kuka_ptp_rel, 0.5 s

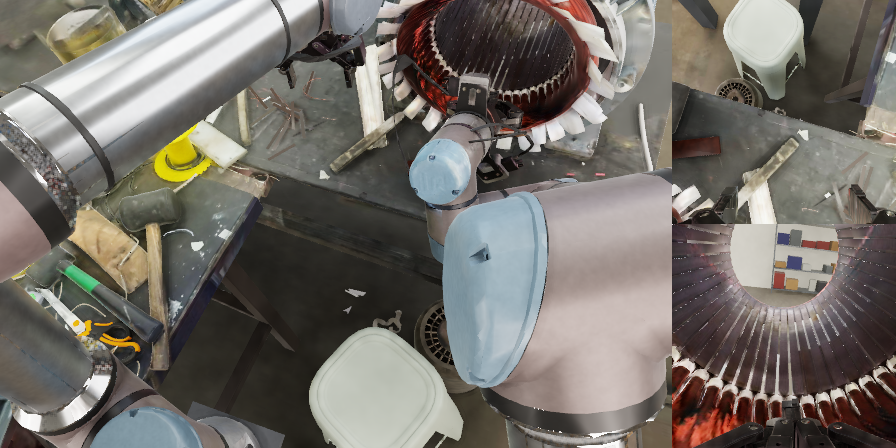R joints 116 -42 98 -205 -121 -169, 706 36 97, 89 -13 -44, -10 -99 10, 0. L joints 75 -79 92 -103 -90 -24, 578 296 219, 0 0 -100, -18 98 0, 88. Camera 74 6 758, 42 29 -86, 32 -93 -16

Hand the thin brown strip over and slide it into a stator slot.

R: PTP_REL {A1 -0.66, A2 0.64, A3 -1.84, A4 1.01, A5 0.56, A6 -0.39}
R: GRIP(0.0)
